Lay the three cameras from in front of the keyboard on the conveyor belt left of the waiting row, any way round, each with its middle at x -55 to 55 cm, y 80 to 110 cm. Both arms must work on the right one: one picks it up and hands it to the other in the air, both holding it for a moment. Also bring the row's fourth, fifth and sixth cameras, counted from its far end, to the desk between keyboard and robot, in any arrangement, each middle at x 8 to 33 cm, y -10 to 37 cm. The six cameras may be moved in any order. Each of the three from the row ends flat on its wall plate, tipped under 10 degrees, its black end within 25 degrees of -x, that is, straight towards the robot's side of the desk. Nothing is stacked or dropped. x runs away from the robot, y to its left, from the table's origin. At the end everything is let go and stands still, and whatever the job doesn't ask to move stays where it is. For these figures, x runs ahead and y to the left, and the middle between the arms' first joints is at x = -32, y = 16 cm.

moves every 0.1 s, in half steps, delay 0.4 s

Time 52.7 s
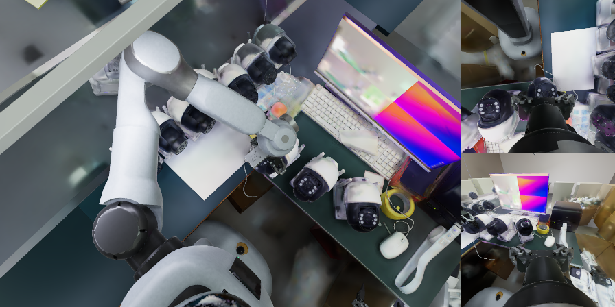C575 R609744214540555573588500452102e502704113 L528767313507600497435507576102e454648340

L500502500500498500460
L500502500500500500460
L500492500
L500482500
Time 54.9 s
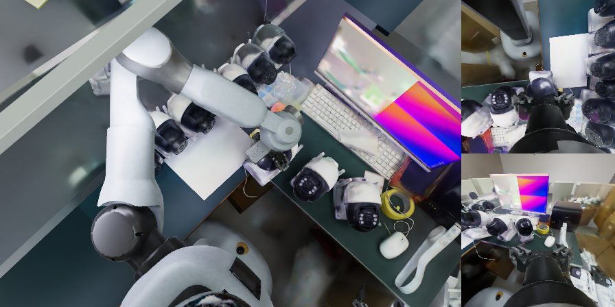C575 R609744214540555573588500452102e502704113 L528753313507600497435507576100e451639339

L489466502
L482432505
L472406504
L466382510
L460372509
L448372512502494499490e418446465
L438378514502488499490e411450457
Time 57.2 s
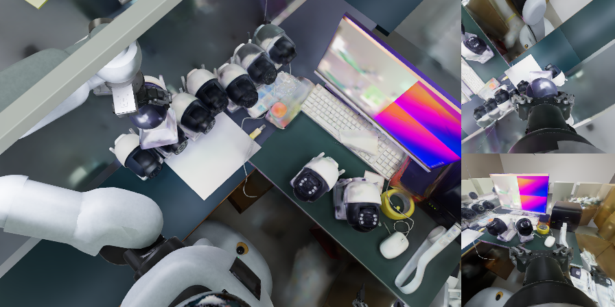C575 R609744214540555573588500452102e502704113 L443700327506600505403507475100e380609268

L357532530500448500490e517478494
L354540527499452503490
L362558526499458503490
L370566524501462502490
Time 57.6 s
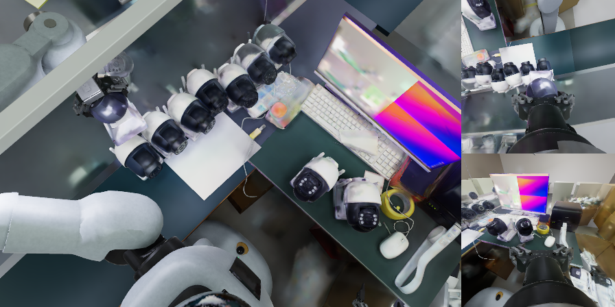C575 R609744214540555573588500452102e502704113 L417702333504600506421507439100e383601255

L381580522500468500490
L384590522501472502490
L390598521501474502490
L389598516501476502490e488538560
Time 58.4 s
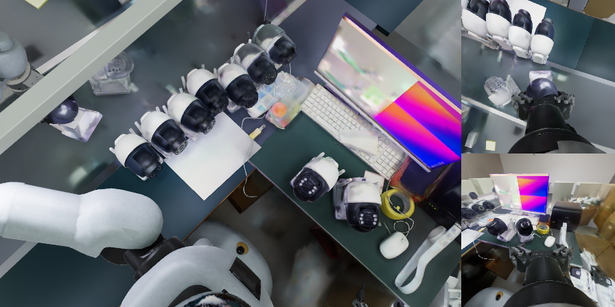C575 R609744214540555573588500452102e502704113 L372732343501600508459508409100e379610267

L505556490
L522540483e506498517
L536532482e509492513
L540532477
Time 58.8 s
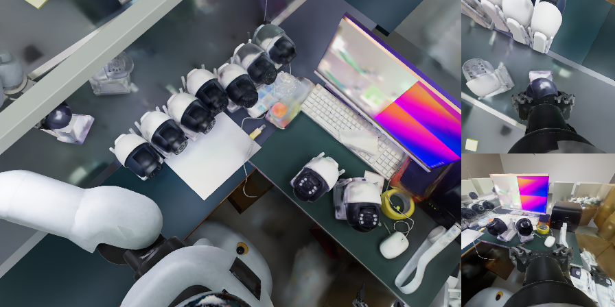C575 R609744214540555573588500452102e502704113 L360750346500600507468507405100e377618278

L540538477
L539542472
L533540477
L529538479
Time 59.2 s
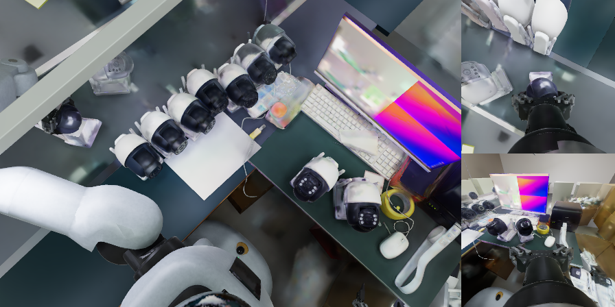C575 R609744214540555573588500452102e502704113 L365758345500600509469508405100e377620281

L521532484
L516526485
L505514490498500501514e506498513
L496506493e506496510
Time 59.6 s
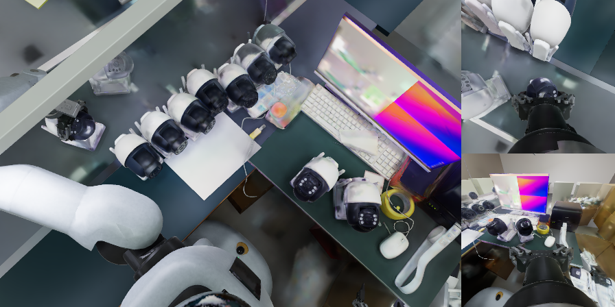C575 R609744214540555573588500452102e502704113 L374765342500600508469508405100e378621283

L493504493
L492502495
L492500495
L492500495
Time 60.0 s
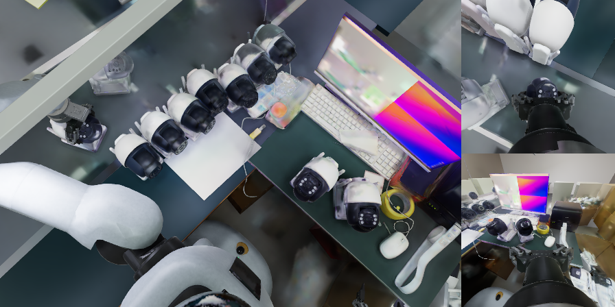C575 R609744214540555573588500452102e502704113 L377769340500600508469507405100e378623285

L492500495
L493500497
L493500497
L495500496
L498500497
L498500497
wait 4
L503484498
L508470497
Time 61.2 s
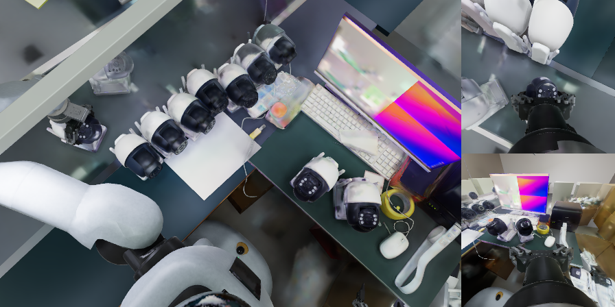C575 R609744214540555573588500452102e502704113 L376769340500600507469507405102e378622285

L513442501
L521422503
L520404506
L526398507e523438462
L558420506503510498500e526444474
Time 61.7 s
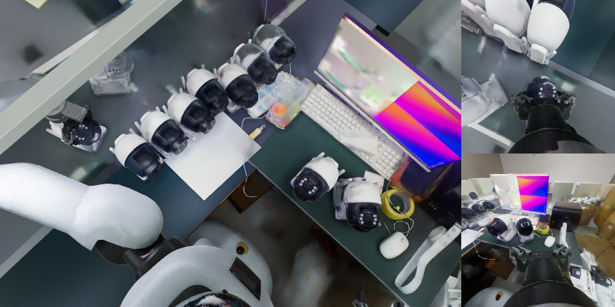C575 R609744214540555573588500452102e502704113 L376765338499600507469506405102e379619282

L589446502502518499500
L634476495501524497500
L647486496501526497500
L660498490500528496500
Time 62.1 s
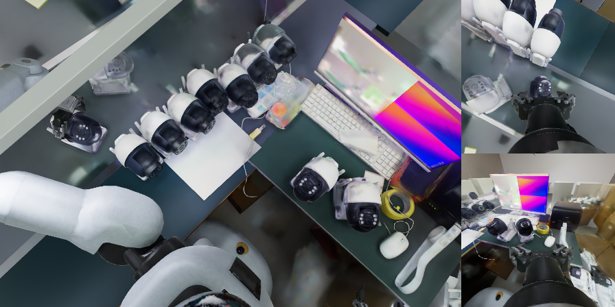C575 R609744214540555573588500452102e502704113 L379747338498600507469506405102e381610274

L658504491501528497500e515502545
L657510490499528498500e514508560
L656514488499528498500
L643514489501524497500
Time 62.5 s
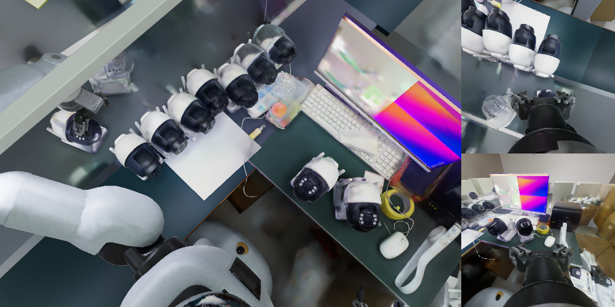C575 R609744214540555573588500452102e502704113 L402741337499600507456506410102e384606274

L631512492500522496500
L595508496500518496500
L568506499502512496500e510522538
L533502500502506499500e508506521
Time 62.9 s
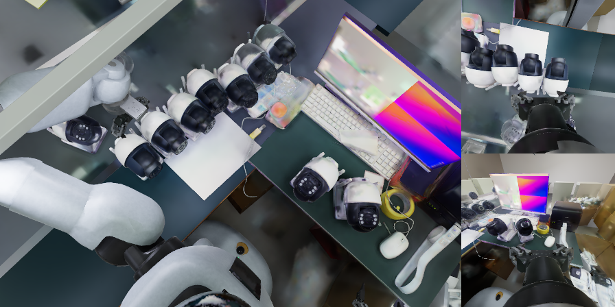C575 R609744214540555573588500452102e502704113 L430743335500600507441506419102e386609285

L519500500
L509498504
L509498504
L508498505
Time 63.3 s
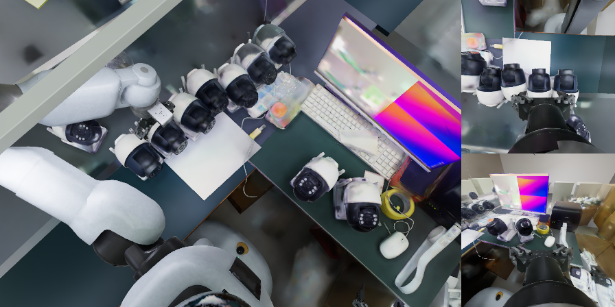C575 R609744214540555573588500452102e502704113 L445745333501600507434506425102e386616295

L508498505
L507498503
L505498504
L504498502
hold
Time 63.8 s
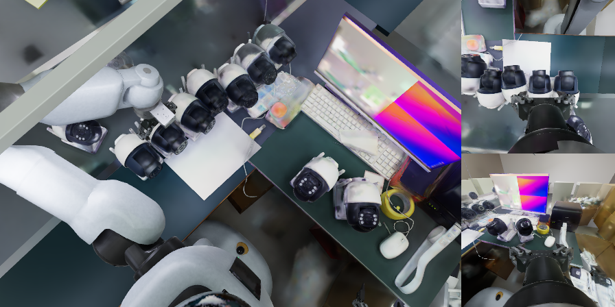C575 R609744214540555573588500452102e502704113 L446745333501600507433506426102e387616295

hold
hold
L507514496500498500500
L515528490500494500500
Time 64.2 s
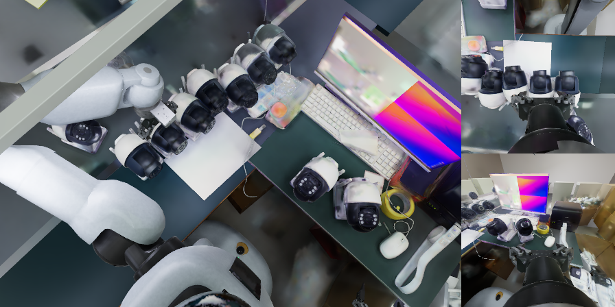C575 R609744214540555573588500452102e502704113 L447745333502600507433506426102e387616296

L518550484500494500500
L519562478500494500500
L510562479
L505556485
L497544495
L493536497
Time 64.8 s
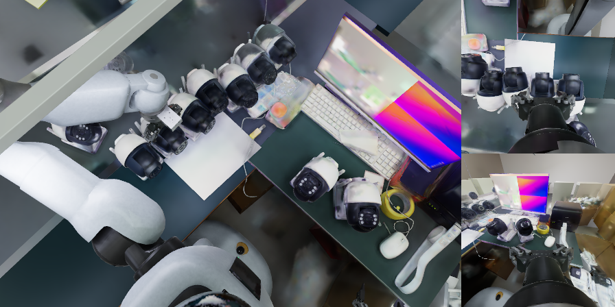C575 R609744214540555573588500452102e502704113 L450752333502600508436508424102e387621300

L492532503e512510519
L493534500e512512519
L494530502
L494528502
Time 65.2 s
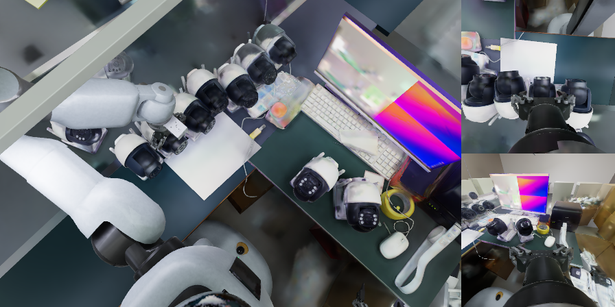C575 R609744214540555573588500452102e502704113 L452762330503600508436508423102e388628306

L494518502498500501460
L496508500498500501460
L497502502501500502460
L494502502501500502460
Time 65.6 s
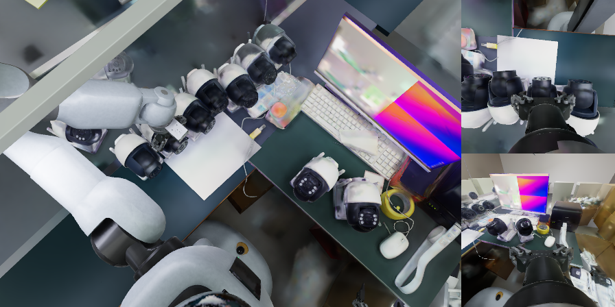C575 R609744214540555573588500452102e502704113 L452768330503600507437507423102e390631309

L496502500501500502460
L496492500
L496480500
L496464498
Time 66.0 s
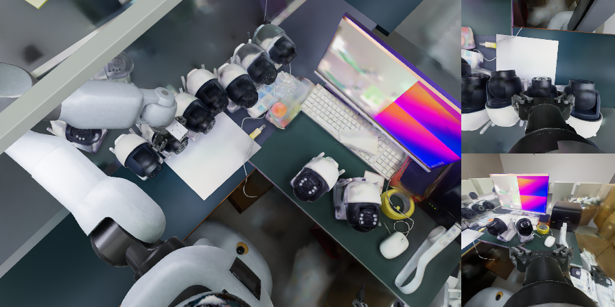C575 R609744214540555573588500452102e502704113 L452769330502600507437507423100e390632309

L503454498
L503444498
L503436498
L503446501e505450475
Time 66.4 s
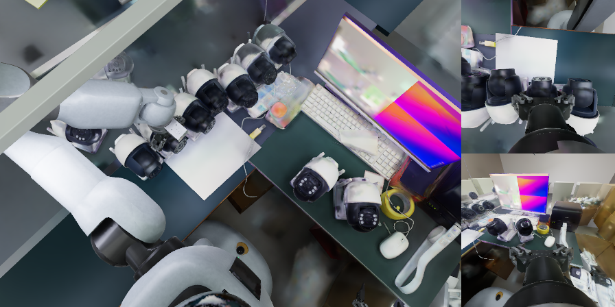C575 R609744214540555573588500452102e502704113 L450767330501600507437506423100e390630308

L503462501e508460483
L499482498
L501492497
L502496496
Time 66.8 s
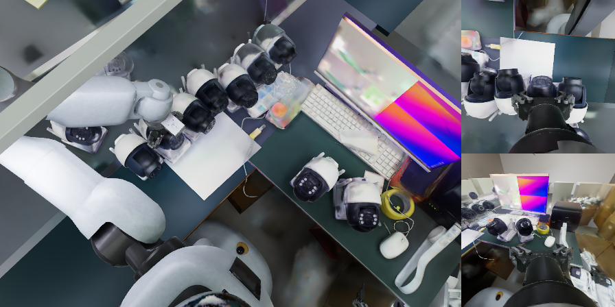C575 R609744214540555573588500452102e502704113 L450756330502600507437506423100e389622304

L502498499
hold
hold
hold
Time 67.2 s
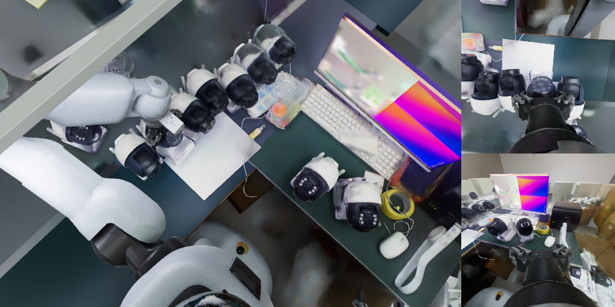C575 R609744214540555573588500452102e502704113 L451753330502600507437507423100e390618302

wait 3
L500482500
L500464500
L502430503
L504404502
L503380505
L505368504e505434419
L509362506502504499490e506440420
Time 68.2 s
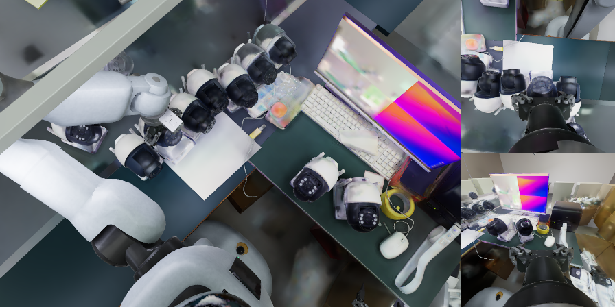C575 R609744214540555573588500452102e502704113 L450748329501600507437506423100e390614298

L509362506502506499490
L536386512503524498490
L560408512503540498490
L577446505502552499490e536474522
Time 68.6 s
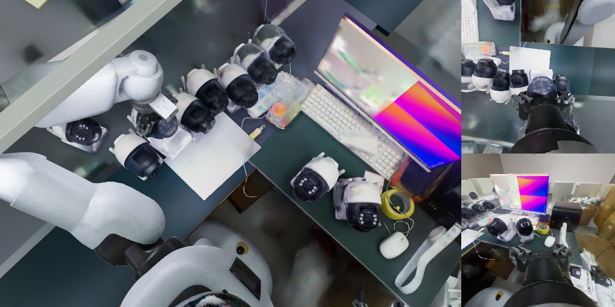C575 R609744214540555573588500452102e502704113 L451723329502600506436506423100e390603285

L581472505502556499490e548468534
L579490501500556500490
L580496503502558499490
L581498500502558499490e544490550
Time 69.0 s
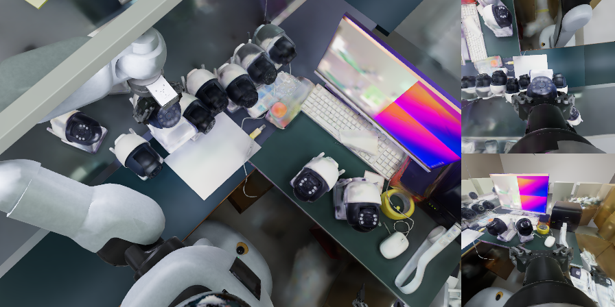C575 R609744214540555573588500452102e502704113 L458702329503600506421506438100e391599280

L581498500499558498490e552482545
L582502502500558500490
L585506503502556499490
L594514499499558498490
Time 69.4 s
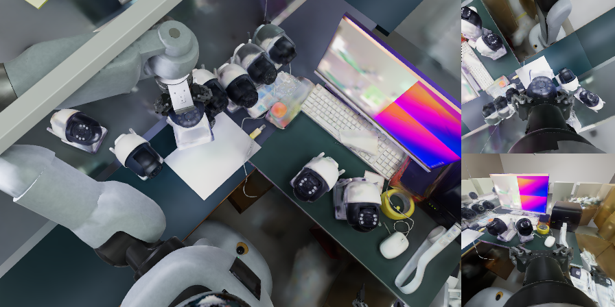C575 R609744214540555573588500452102e502704113 L473700328506600505403506476100e399595289

L600522500499558498490
L612536500499556498490
L619548497500554500490e602526582
L619564497500546500490e609538582
